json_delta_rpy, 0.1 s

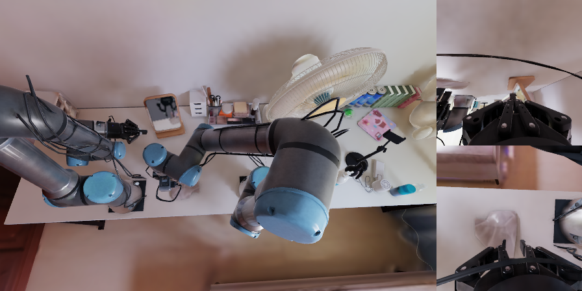R 65 80 50, 1 -1 -100, -3 100 -1, 40. L 296 224 84, 20 -82 -54, 97 24 -1, 0. Camera -187 -97 950, 42 -4 -91, -5 -100 2

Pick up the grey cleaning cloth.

{"right": {"position": {"x": -0.8, "y": 0.3, "z": -1.1}, "grip": 0.46}, "left": {"position": {"x": -0.1, "y": -0.6, "z": -1.2}, "rotation": {"roll": 0.0, "pitch": 0.1, "yaw": -0.2}}}
